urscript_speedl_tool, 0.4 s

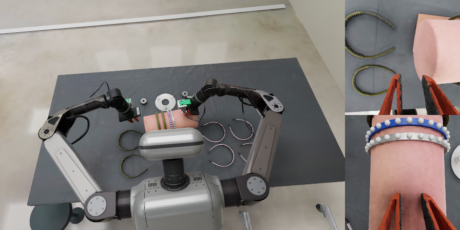R 50 987 556, -48 87 -8, -21 -2 98, 21. L -219 972 500, 19 98 4, 96 -19 22, 22. Camera 1200, -2 88 48, 100 2 0

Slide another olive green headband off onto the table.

speedl(in_tool([-0.001, 0.000, -0.001, 0.00, 0.00, 0.00]), a=5) # right
rq_move(198) # right
speedl(in_tool([0.015, 0.200, 0.029, 0.34, 0.02, -0.03]), a=5) # left
rq_move(199) # left
